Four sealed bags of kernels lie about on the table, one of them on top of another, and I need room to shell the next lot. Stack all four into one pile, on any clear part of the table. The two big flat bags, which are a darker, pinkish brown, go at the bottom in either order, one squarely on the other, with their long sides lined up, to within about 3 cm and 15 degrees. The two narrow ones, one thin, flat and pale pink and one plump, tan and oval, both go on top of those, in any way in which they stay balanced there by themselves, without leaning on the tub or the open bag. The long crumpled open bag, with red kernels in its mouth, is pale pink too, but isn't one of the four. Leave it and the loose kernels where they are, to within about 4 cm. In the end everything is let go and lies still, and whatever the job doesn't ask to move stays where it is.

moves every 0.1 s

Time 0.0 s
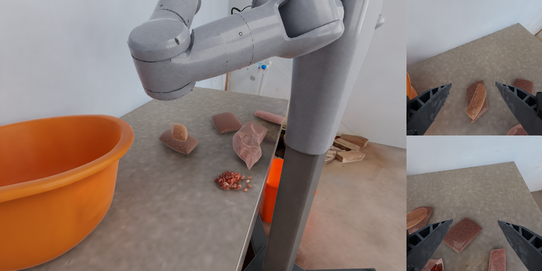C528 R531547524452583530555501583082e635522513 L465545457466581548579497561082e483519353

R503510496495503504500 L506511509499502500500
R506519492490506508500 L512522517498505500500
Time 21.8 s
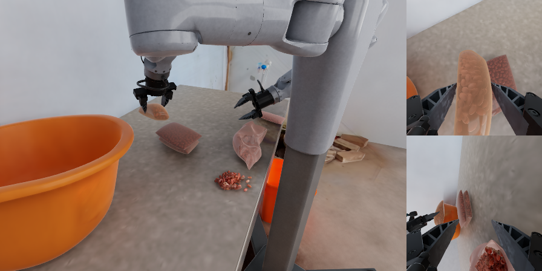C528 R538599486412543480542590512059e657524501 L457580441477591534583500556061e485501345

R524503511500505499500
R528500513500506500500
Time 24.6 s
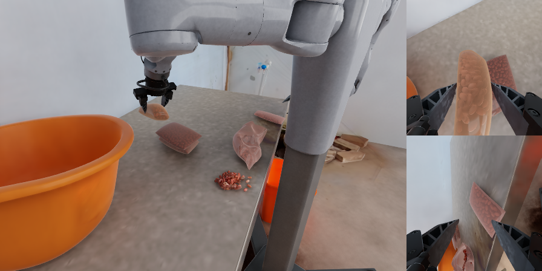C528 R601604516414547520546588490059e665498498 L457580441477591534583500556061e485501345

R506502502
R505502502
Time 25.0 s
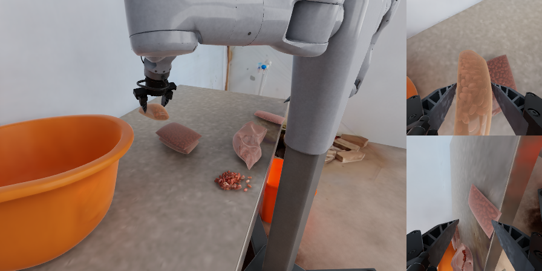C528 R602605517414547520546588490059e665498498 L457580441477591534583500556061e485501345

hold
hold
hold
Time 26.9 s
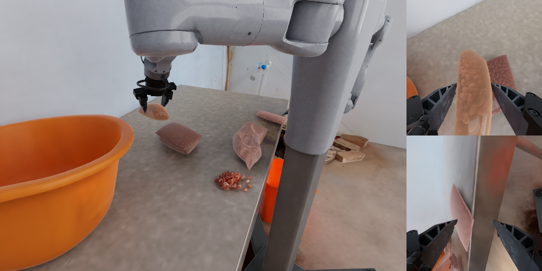C528 R603621516413544523542590490062e664516498 L457580441477591534583500556061e485501345

R501494498504500518478
R500497497504500518485
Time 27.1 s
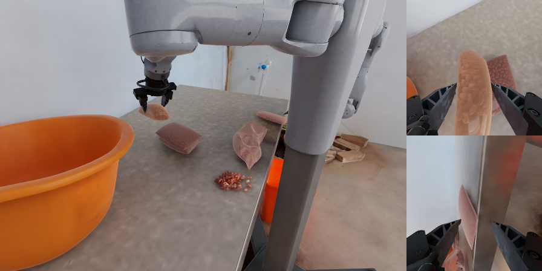C528 R603619516408531524530595493048e664522496 L457580441477591534583500556061e485501345

R499498497504500518479
R498498497504500519486
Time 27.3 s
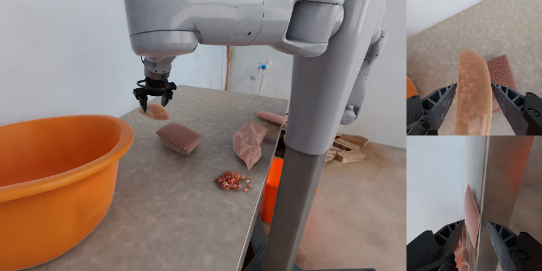C528 R603617516405517525517599496035e662530494 L457580441477591534583500556061e485501345

R498501498503500511492
R498504497
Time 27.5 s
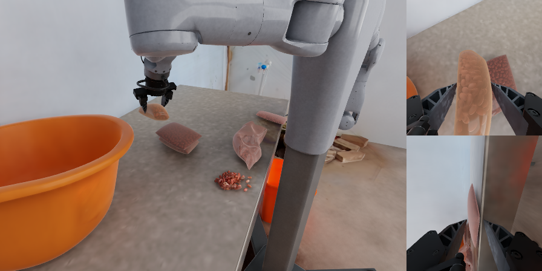C528 R603618515404511525511599497030e661535492 L457580441477591534583500556061e485501345

hold
hold
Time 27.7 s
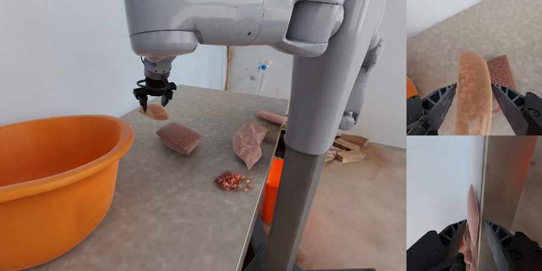C528 R603618515404511525511599497030e661535492 L457580441477591534583500556061e485501345

hold
R498500501500500500492
R497500501500500500492
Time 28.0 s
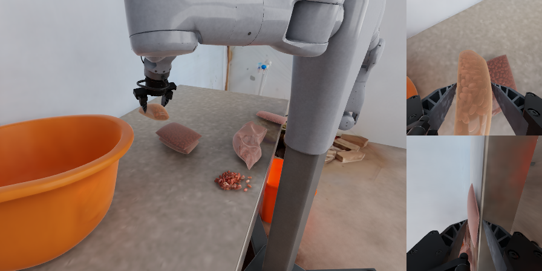C528 R603618515404511525511599498025e661535492 L457580441477591534583500556061e485501345

R496500501500500500473
R495500501500500500477
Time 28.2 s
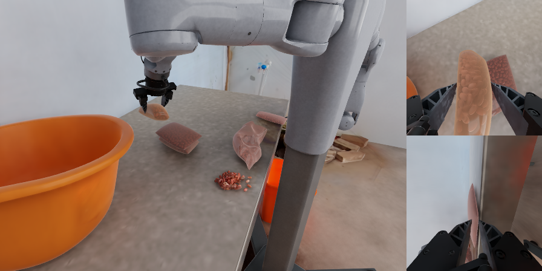C528 R603618515404511525511599497012e661535492 L457580441477591534583500556061e485501345

R496499501500500500489
R498499501500500500492
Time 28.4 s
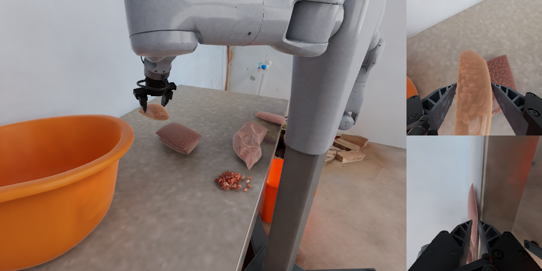C528 R602618515404511525511599497009e661534493 L457580441477591534583500556061e485501345

R492477501500500500492
R486455501500500500492e513456511
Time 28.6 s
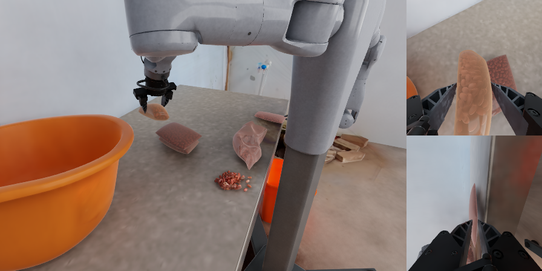C528 R600613515404511525511599497008e662529494 L457580441477591534583500556061e485501345

R478448498501497500492e512450512
R474455490500494499493
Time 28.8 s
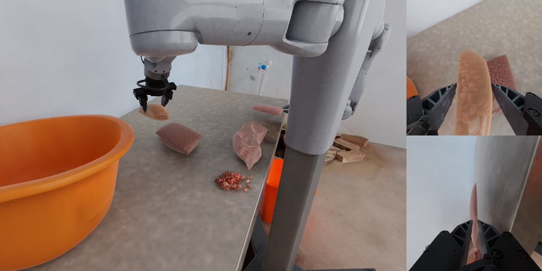C528 R595604514403512522512599498008e665520496 L457580441477591534583500556061e485501345

R468459484500492499493
R464458483501492500493
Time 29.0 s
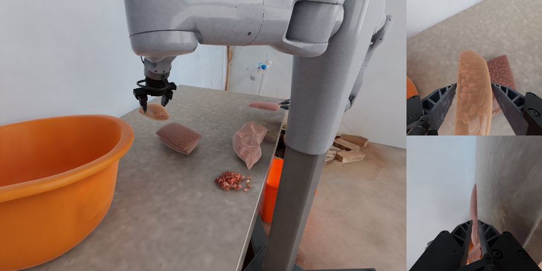C528 R589597510402513517513599498008e665512498 L457580441477591534583500556061e485501345

R462458483501492500493
R462459481500492500493
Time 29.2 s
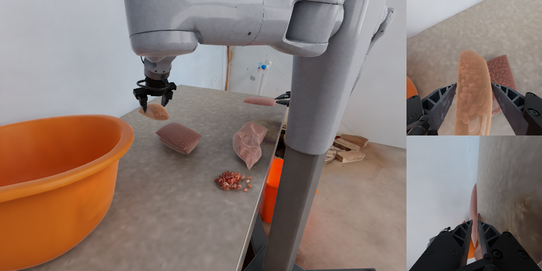C528 R581589506402514511514599498008e665506499 L457580441477591534583500556061e485501345

R462458482500492500493
R461458481501492500493
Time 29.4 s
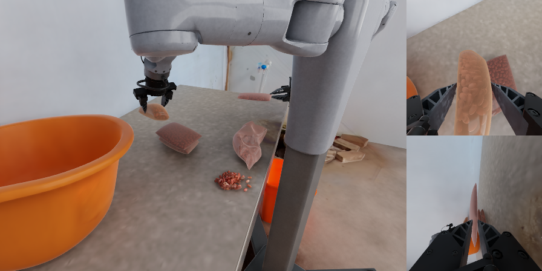C528 R574582502401515506515599499008e665500499 L457580441477591534583500556061e485501345

R461458481501492500493
R462458480500492500493
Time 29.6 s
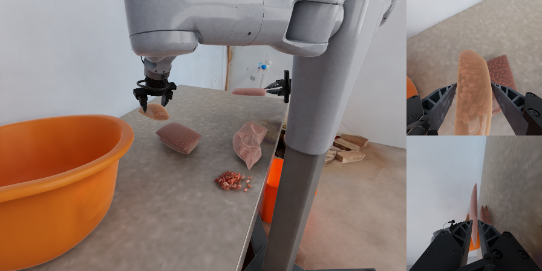C528 R566575498401516500516599500008e664496499 L457580441477591534583500556061e485501345

R477473488500495501493
R491488497
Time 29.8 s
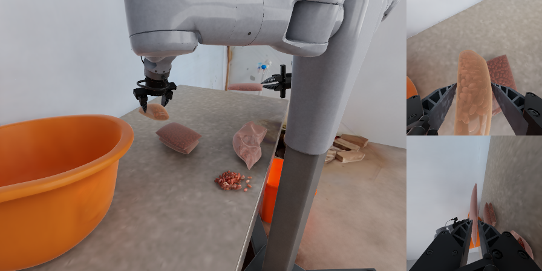C528 R562570496401515497515599500008e664493498 L457580441477591534583500556061e485501345

R499498501
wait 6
R499501500e500502500
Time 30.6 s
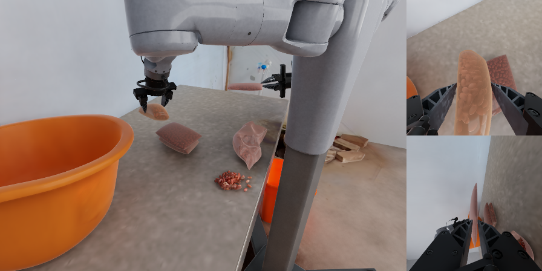C528 R562570496401515497515599500008e664493498 L457580441477591534583500556061e485501345

R495506500e501510501
R490512500499498501493e501521502
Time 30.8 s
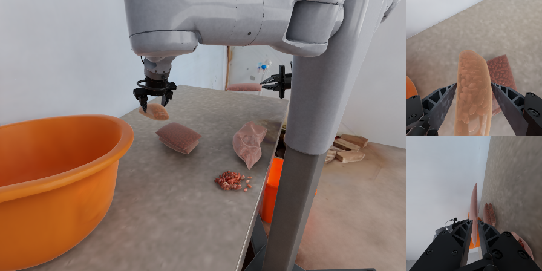C528 R561571496401515497515599500008e664496499 L457580441477591534583500556061e485501345

R483517499498497503493e500534503
R476522499498496504493e497544503
